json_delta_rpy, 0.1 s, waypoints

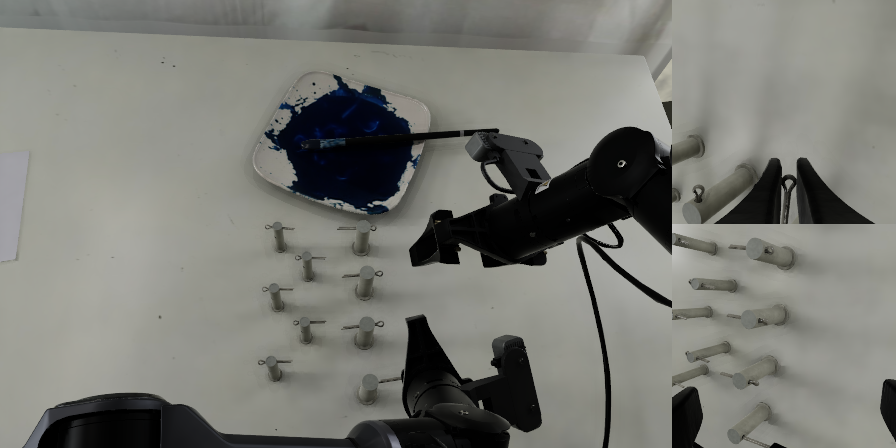R 283 -141 154, 8 48 -87, 22 -86 -46, 99. L 166 -111 70, 48 -2 -87, -85 -25 -46, 7. Camera 4 0 716, 49 -1 -87, 2 -100 2

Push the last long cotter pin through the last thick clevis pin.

{"right": {"position": {"x": 0.2, "y": -0.4, "z": 0.3}, "rotation": {"roll": -0.1, "pitch": -0.2, "yaw": 0.1}, "grip": 1.00}, "left": {"position": {"x": -0.3, "y": 3.6, "z": -0.5}, "rotation": {"roll": -0.2, "pitch": 0.0, "yaw": -0.2}, "grip": 0.02}}
